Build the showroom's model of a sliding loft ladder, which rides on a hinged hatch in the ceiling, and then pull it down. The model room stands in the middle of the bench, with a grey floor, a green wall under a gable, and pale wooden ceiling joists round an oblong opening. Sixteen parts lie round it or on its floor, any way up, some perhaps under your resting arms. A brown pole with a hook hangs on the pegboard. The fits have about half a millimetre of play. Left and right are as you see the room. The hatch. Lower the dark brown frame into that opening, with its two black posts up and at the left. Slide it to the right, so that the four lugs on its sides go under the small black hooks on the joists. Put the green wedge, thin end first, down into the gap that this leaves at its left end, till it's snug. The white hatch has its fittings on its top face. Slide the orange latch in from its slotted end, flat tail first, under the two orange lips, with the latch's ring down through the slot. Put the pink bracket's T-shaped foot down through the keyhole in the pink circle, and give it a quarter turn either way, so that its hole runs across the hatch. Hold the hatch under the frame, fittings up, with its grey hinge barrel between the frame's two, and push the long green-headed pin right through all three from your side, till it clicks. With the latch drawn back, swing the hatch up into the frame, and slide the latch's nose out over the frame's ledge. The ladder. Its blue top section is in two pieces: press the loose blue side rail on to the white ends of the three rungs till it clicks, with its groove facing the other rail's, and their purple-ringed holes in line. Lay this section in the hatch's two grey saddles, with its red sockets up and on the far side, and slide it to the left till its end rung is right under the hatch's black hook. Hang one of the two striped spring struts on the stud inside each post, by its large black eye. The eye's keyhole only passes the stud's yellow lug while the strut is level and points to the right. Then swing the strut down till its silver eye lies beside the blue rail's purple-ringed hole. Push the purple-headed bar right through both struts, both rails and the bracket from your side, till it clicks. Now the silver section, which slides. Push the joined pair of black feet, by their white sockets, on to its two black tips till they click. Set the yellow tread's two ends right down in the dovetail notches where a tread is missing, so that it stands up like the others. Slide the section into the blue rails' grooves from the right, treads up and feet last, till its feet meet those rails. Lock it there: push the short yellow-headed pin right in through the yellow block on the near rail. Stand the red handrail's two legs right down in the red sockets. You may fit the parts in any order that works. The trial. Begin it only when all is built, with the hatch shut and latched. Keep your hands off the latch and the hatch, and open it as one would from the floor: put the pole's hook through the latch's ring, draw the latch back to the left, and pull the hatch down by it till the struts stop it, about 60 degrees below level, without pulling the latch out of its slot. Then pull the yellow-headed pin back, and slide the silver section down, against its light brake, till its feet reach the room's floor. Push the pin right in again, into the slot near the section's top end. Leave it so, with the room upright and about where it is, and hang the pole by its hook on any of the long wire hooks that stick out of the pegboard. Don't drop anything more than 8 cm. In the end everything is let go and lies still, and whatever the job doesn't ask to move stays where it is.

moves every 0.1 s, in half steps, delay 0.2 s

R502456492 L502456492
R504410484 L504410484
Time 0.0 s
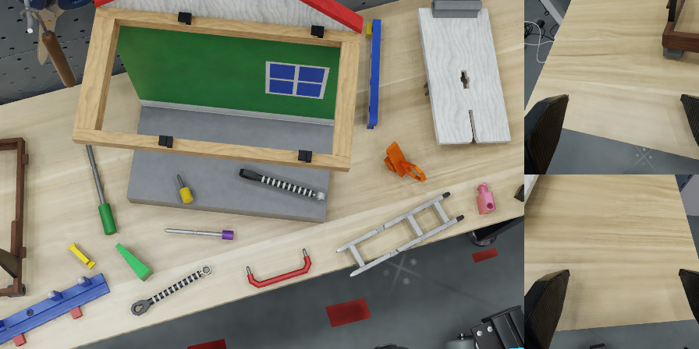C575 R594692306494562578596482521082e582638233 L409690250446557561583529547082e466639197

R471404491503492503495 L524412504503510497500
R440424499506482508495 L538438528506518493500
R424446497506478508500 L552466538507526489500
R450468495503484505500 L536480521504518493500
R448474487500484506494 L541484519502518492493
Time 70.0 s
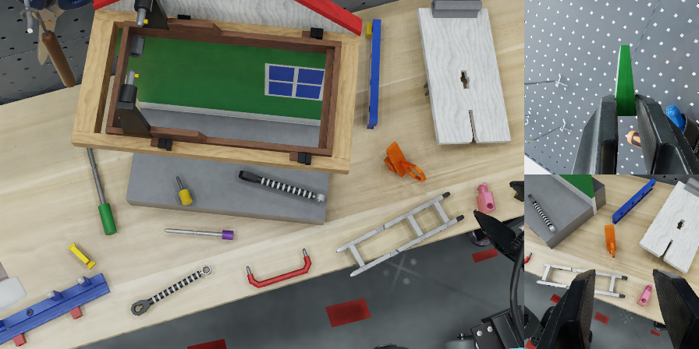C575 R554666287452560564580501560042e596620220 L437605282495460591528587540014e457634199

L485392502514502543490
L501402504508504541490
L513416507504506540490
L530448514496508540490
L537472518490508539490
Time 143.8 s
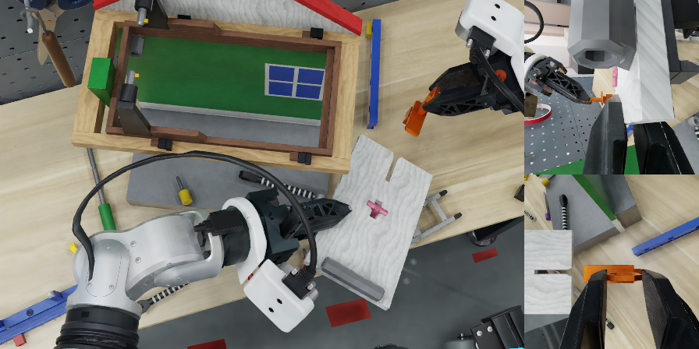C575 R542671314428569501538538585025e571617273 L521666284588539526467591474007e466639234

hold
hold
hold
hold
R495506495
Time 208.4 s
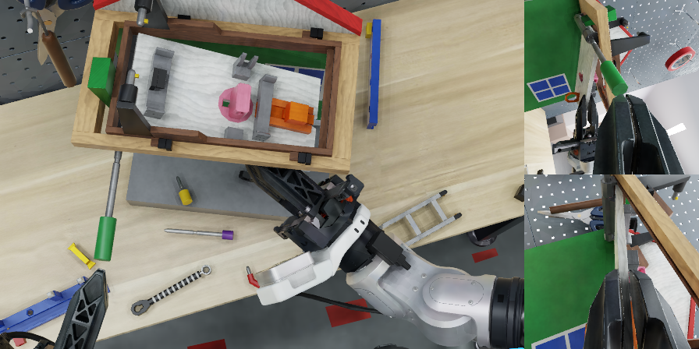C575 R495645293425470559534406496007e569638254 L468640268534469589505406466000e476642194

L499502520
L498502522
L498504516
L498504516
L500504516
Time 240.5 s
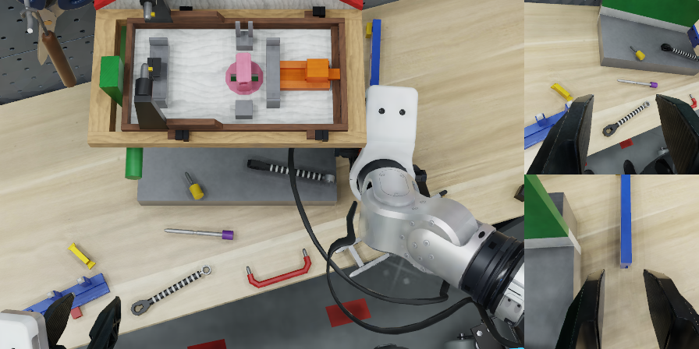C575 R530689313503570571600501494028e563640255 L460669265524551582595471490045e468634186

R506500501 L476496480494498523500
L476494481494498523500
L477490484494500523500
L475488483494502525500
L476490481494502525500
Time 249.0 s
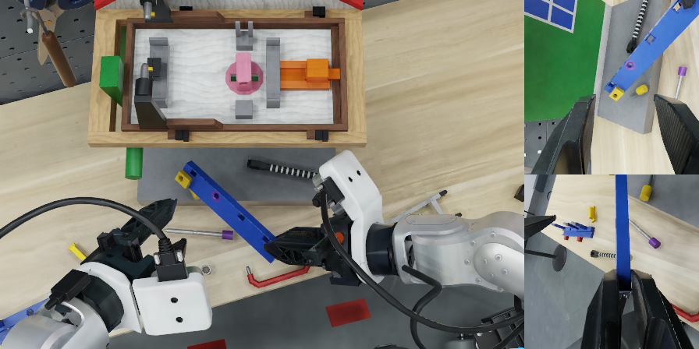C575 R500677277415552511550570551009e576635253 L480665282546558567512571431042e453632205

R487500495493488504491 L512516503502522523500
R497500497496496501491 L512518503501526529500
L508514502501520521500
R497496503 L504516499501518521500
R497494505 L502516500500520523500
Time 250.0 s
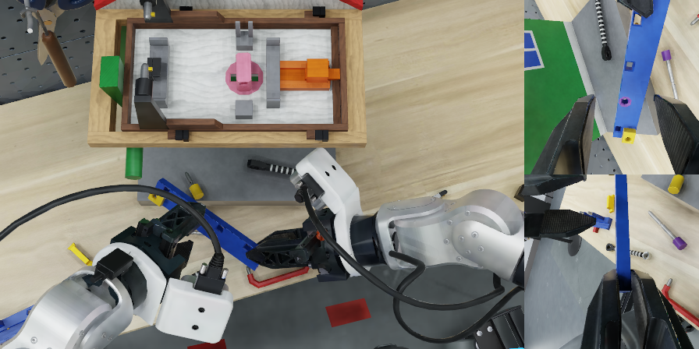C575 R496676276413548499541575553009e572635257 L484671282544571555467570436042e450631213

L497504503500504506500
L499498504
L499498506
L499496506
L499496506
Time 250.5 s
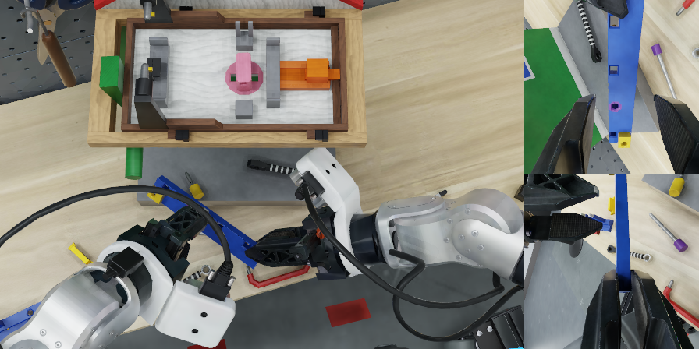C575 R496676276412548499540575552009e572635257 L484673282541575552457566439042e450630215

L499498504
hold
hold
hold
hold
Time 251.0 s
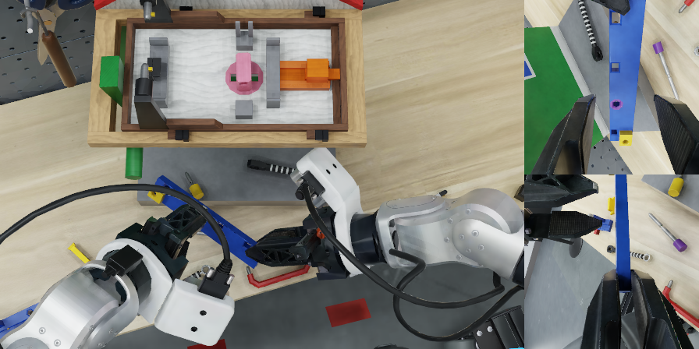C575 R496676276412548499540575552009e572635257 L483672282541575552457567439042e450630215

hold
L505508505502500499500
L512516509505498497500
L514522512505498497495
L512520511502500499495
L510518511
L507510506
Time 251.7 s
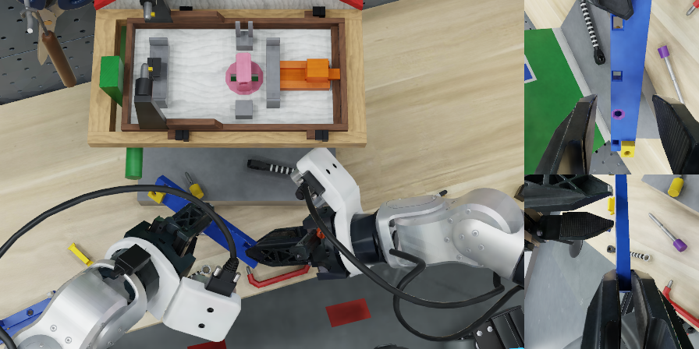C575 R496676276412548499540575552009e572635257 L485675284542573554458569441039e451632216

L509510504
L509510506
L510512509
L511512507
L509508504
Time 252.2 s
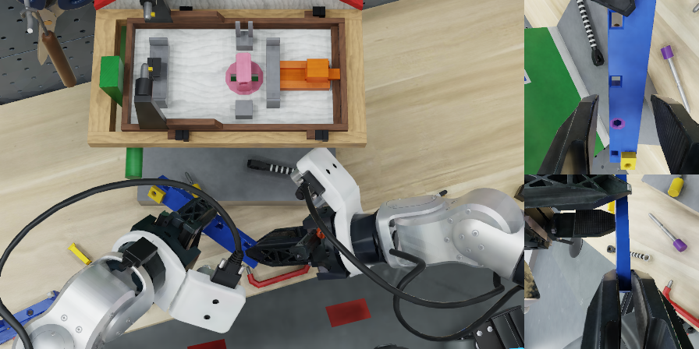C575 R496676276412548499540575552009e572635257 L486677286541573555458568441037e453633218

L506504501
L506500501
L506500501
L506500500
L506500500
hold
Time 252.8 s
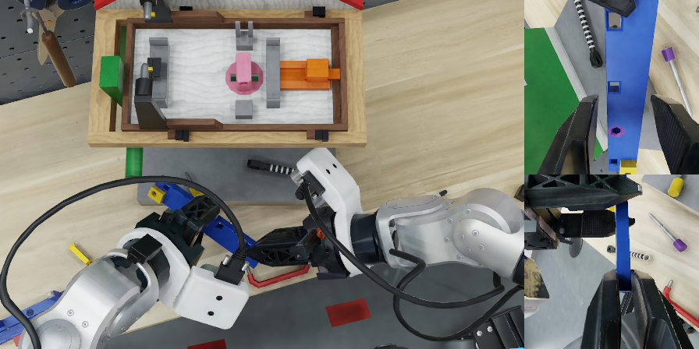C575 R496676276412548499540575552009e572635257 L487679287541573554458568440037e453634219

hold
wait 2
L500500500500500500463
L500500500500500500463
L500500500500500500478
L500500500500500500479
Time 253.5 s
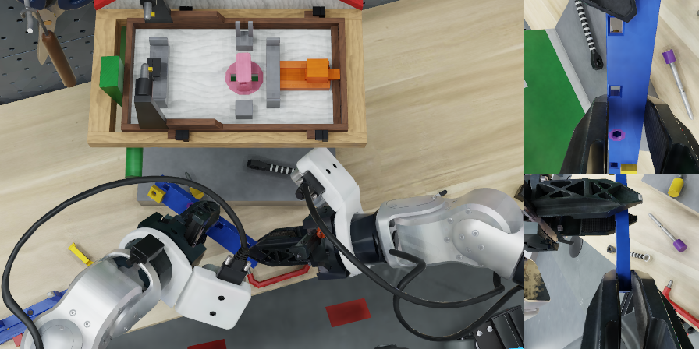C575 R496676276412548499540575552009e572635257 L487679287542573554458568441022e454634219

L500500500500500500479
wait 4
R500500500500500500514
R498500500500500500509
R498500500500500500506
hold
hold
hold
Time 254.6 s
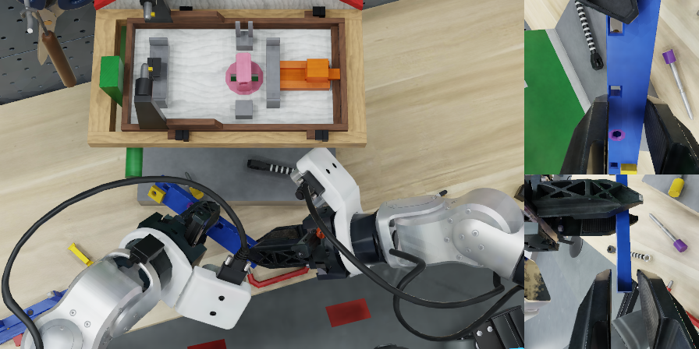C575 R496676276412548499540575552018e573635257 L487679287542573554458568441022e454634219

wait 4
R516492500
R535484501
R544476497
R543474492
R528498470512500503500
R517526451524500504500
R506528458526500503500
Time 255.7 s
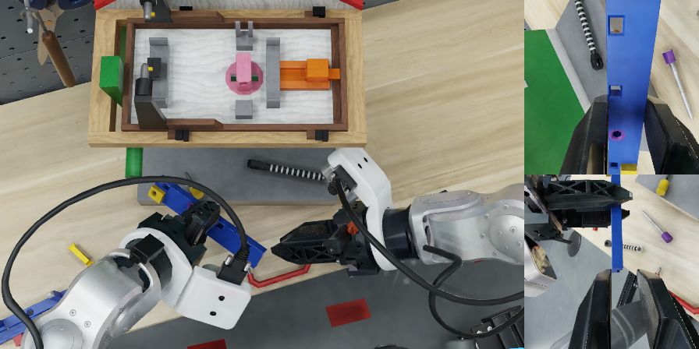C575 R504673275412548500541574553018e579632254 L487679287542573554458568441022e454634219

R485518461532494506514 L489500495492492500490
R470512455535492507514 L478502490484486500490
R461518451542490506521 L470500488480480499490
R460520455545488503514 L464500489479476501490
R463528460544488497517 L460500488476472504490
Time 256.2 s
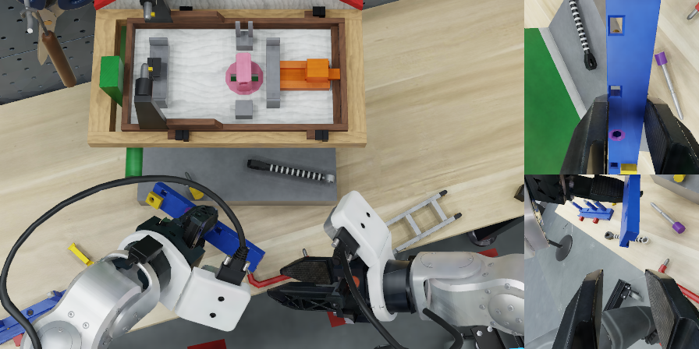C575 R500677266410543510537561570038e579636246 L485679285539577551461564433022e453634218

R471538460543488492511 L455500489475468508490
R477540459543486492515 L447502489475462510490
R480542458543486492511 L442504485477460511490
R483538452541482492511 L438504482478460507490
R484536450541480494506 L437504480478462507490
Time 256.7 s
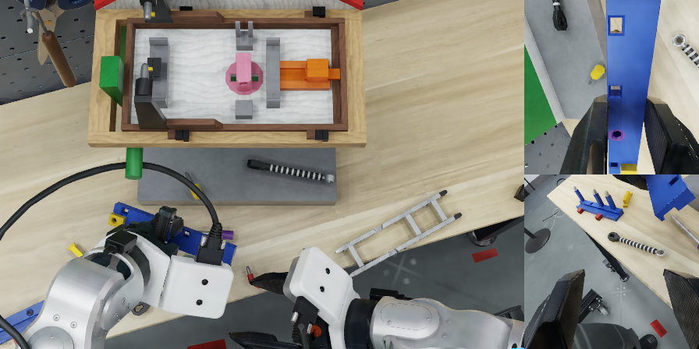C575 R493682262410540517532536588061e573641242 L476680282524586545475550417022e453634217

R482530450540478496500 L434506477476462504490
R477526451540476498500 L429506472474460506490
R465518458539474500500 L428508467472460503490
R457514466539474502500 L426508465471460501490
R444504484532478502500 L429508463471462499490
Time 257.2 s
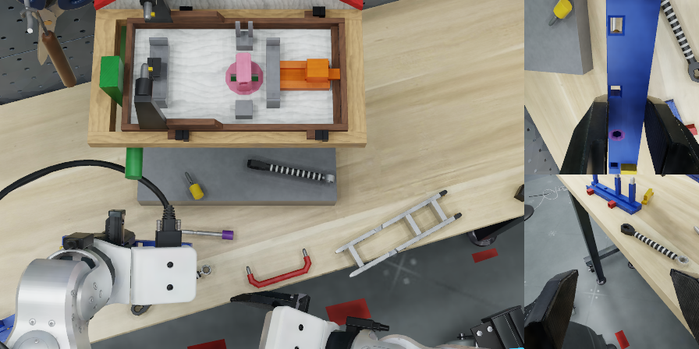C575 R487688255408537517519503598069e565644241 L462682277508595531501532405022e453633216

R438500499529480501500 L433506462473462499490
R459500498517486498500 L453502474482474499490
R470502496511492499500 L453502474482472499490
R472498497506494500500 L451502473480472499490
R476498498504496499500 L456500477484476500490
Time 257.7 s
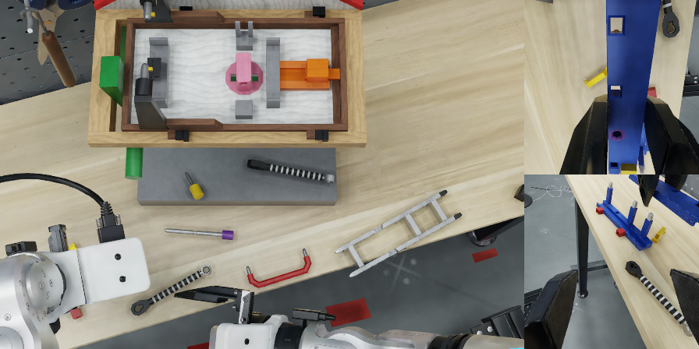C575 R476686257406531514509484598069e555644244 L452683270504599516522514404022e451632216

R482498497502496499500 L460502479485478502490
R485498494 L464504480486480505490
R485498494502496499500 L463506482486482505490e487482509
R487498495 L467506483488484505490e485480509
R487498493 L475506485491486504490
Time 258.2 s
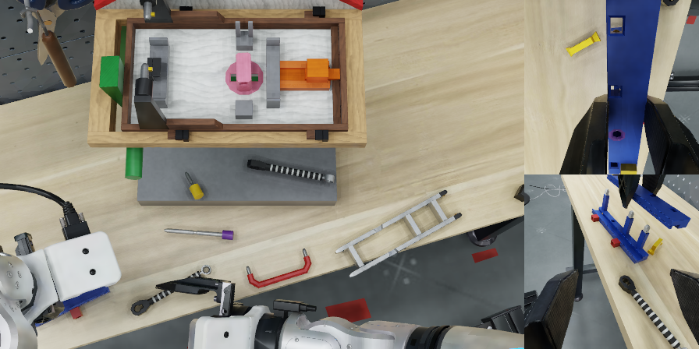C575 R471685259406531514509481598069e551644245 L445684266502600506537504407022e450630218

R492500492 L483506487493490502490
R495502488 L485506492495494503490
R497504489 L486510497
R497504487 L488512499
R497502487 L492512498
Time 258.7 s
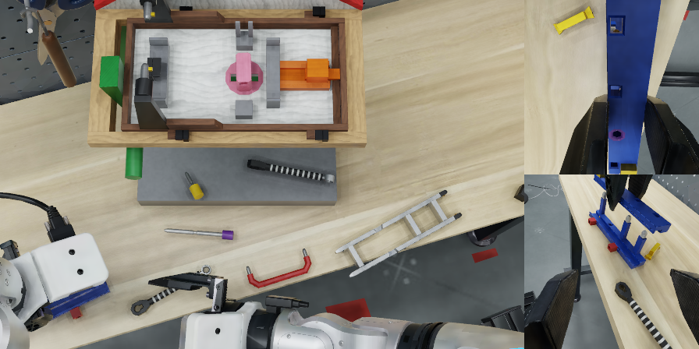C575 R469684260406531514509480598069e550644246 L442686264501600501543501410022e449629219

R497500487 L492506498
R499500487 L492502500
R499500489 L492500498
R500500494 L494498499
R501502496 L494498499
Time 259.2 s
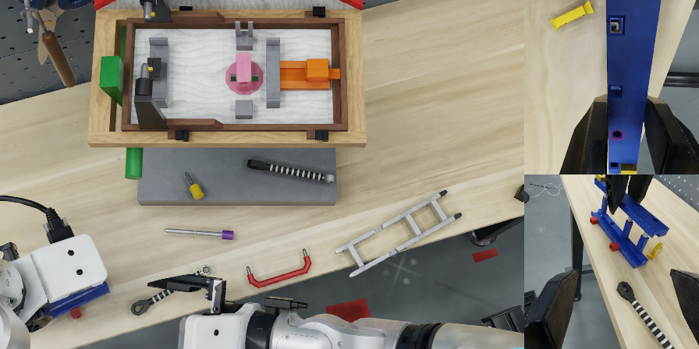C575 R469684259406531513508480598069e550644246 L442688264501600501544501410022e449629219

L494498499
L494498499
L494498499
L494498500
L494498500
L496500499
hold
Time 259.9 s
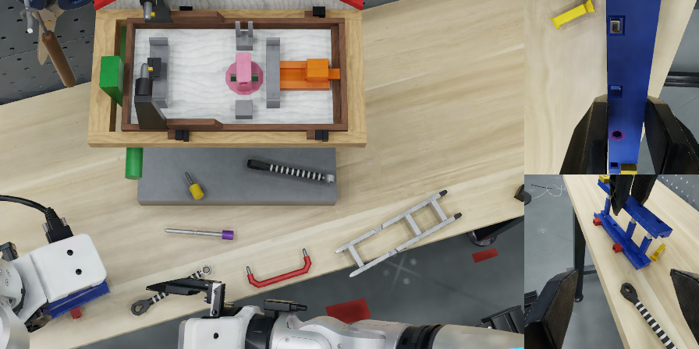C575 R469684259406531513507481598069e550644246 L441688264500600501544501410022e449629219

hold
L498506500503500503490
L498510500509500504490
L500508502507500504490
L503502505506500501490
L504500507
